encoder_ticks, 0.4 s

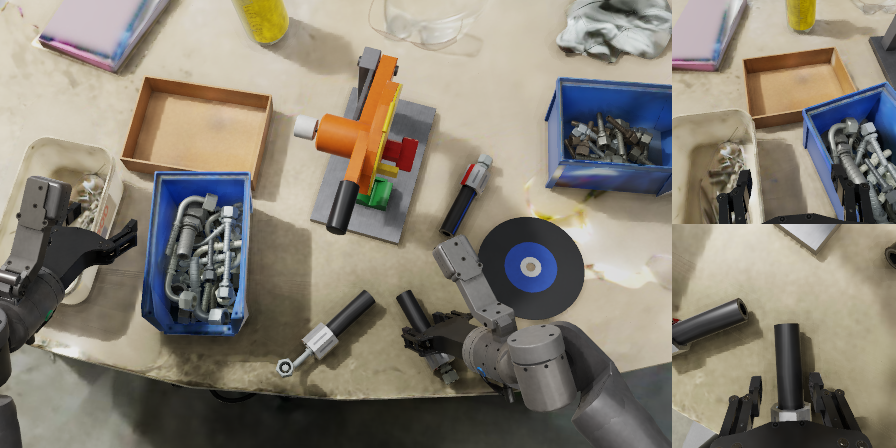R joints 8 47 -39 -117 77 52 -28, 352 -113 36, 36 39 -85, 45 -87 -21, 44. L joints 8 25 -18 -117 -10 56 -33, 466 308 153, 77 -26 -58, -30 -95 3, 72. Camera 118 9 1100, 34 0 -94, 0 -100 0
2134,2584,1606,721,2922,2645,1725,44,2142,2327,1847,721,1930,2690,1673,72

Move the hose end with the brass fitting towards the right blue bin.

2148,2578,1585,748,2901,2633,1743,39,2142,2327,1847,721,1930,2690,1673,72
